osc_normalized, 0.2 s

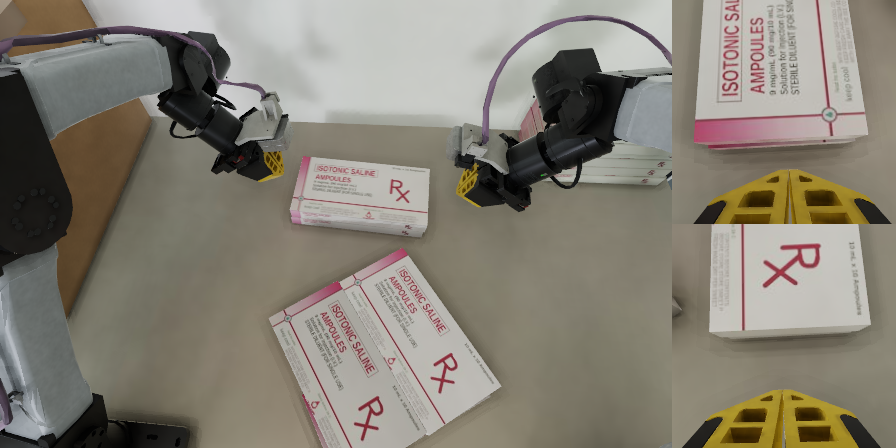R 387 -153 80, 6 58 -81, 100 -9 1, 0. L 411 147 77, -8 -64 -76, -100 9 3, 0. Camera 60 2 560, 47 7 -88, 8 -100 -4

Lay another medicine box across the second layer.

[0.029, 0.010, -0.020, -0.002, -0.004, 0.005, 1.00, -0.004, -0.001, -0.022, 0.002, 0.006, 0.005, 1.00]
